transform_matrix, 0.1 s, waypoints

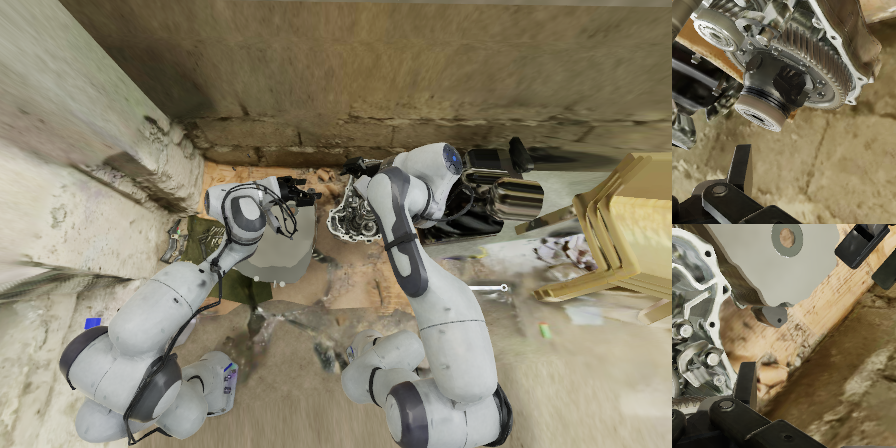R 518 -286 426, 25 53 -81, 62 56 55, 88. L 560 -170 332, 23 -81 -55, 77 49 -40, 88. Camera 180 -195 1236, 27 -4 -96, -13 -99 0
right matrix: -0.745 0.619 0.250 0.518 0.640 0.557 0.530 -0.286 0.189 0.555 -0.810 0.426; gripper: 0.088
left matrix: -0.591 0.773 0.230 0.560 0.329 0.492 -0.806 -0.170 -0.736 -0.401 -0.545 0.332; gripper: 0.088

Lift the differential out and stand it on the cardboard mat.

right matrix: -0.579 0.800 0.156 0.571 0.789 0.502 0.353 -0.369 0.204 0.328 -0.923 0.369
left matrix: -0.347 0.897 0.274 0.575 0.469 0.418 -0.778 -0.257 -0.812 -0.141 -0.566 0.292
